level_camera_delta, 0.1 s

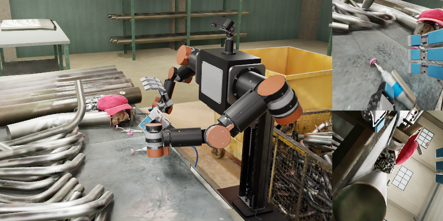R -114 767 2265, -89 34 -30, 33 94 10, 142, tips -102 -34 150, -164 -200 127, -135 -219 125, -105 -237 123. L -76 758 1676, -66 75 1, -24 -22 94, 50, tips -103 62 138, -106 126 140, -78 139 137, -49 152 132. Camera 823, 0 34 94, 100 0 0

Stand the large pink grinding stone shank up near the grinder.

Rt500500500m500500500 L500487495500500500504t500500500i500500500m500500500r500500500
